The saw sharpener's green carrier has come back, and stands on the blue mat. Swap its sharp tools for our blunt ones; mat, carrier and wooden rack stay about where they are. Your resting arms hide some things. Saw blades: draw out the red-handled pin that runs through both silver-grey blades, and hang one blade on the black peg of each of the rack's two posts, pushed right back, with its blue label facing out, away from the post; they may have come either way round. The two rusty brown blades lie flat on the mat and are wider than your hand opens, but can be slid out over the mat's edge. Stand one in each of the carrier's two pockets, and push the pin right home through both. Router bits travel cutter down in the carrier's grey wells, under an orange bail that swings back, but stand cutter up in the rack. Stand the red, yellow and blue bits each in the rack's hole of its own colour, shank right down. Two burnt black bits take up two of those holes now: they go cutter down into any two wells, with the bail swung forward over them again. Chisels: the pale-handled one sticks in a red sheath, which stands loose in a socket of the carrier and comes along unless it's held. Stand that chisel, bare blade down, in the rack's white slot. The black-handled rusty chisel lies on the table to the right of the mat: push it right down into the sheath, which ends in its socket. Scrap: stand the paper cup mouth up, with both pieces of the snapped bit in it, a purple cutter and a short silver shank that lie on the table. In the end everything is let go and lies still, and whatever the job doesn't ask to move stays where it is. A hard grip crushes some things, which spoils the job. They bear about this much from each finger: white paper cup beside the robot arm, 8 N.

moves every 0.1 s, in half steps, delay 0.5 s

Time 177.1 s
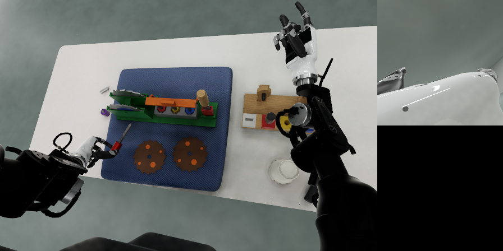C571 R535617349468430563545548576096e546606237 L407658277548584525422527557022e420542256

L492508522502524502490e470508515
L485506524503520503490
L488508521501522504490
L492510522500522502490
L494510522502524502490e472510512
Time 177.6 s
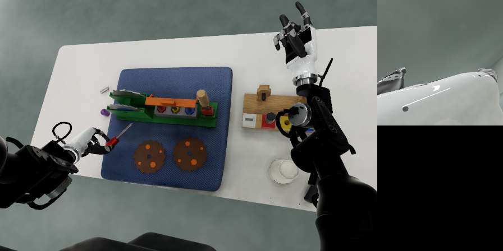C571 R535617349468430563545548576096e546606237 L404660282549586514439523576022e419546259

L492510520503524503490e464510512
L490506512502510502490
L492508512500512502490
L493510514500518502490
L495508513500514502490e477508507
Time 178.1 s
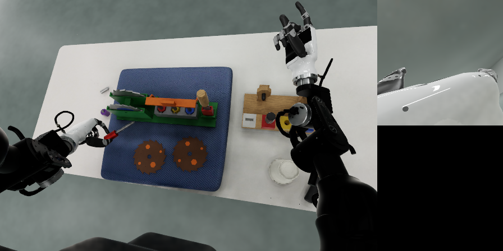C571 R535617349468430563545548576096e546606237 L401661288548587505456520588022e415549262

L496510509500516502490e473506506
L493508514502516502490
L494510511502516502490
L497508507502512500490
L497510503500512500490e478506505
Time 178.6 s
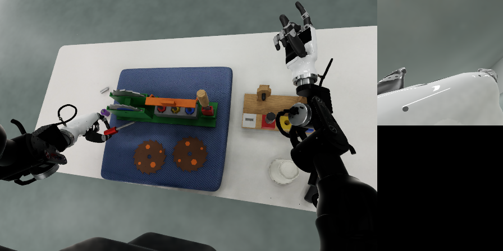C571 R535617349468430563545548576096e546606237 L400663292546589498470517594022e411551264

L497510503500514502490e477506505
L495510507502512502490
L497510505500512502490
L497508503500512502490
L500508502500508500490e482504502
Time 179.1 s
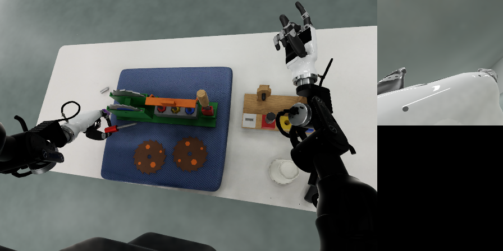C571 R535617349468430563545548576096e546606237 L399666294545589493484516597022e407554265

L500510500e478502503
L496508501
L500508498
L500508500
L500508500
